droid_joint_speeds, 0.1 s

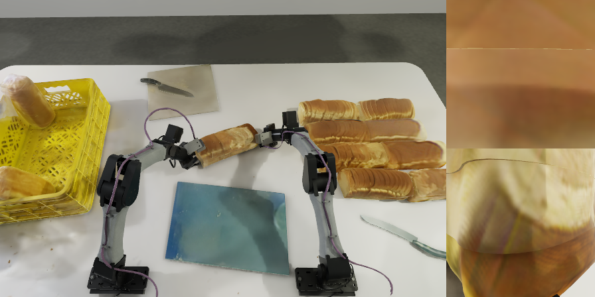R joints 6 161 132 -24 -50 -101, 604 -157 18, 30 80 -51, 68 19 70, 4. L joints -18 134 93 -23 24 37, 482 120 21, 26 -52 -81, -88 -48 2, 51. Camera -91 -23 1002, 54 2 -84, 1 -100 -2

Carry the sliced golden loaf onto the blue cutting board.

[0.02, 0.01, 0.10, -0.10, -0.01, -0.02, 0.95, -0.01, 0.05, 0.10, -0.05, 0.07, 0.03, 0.44]
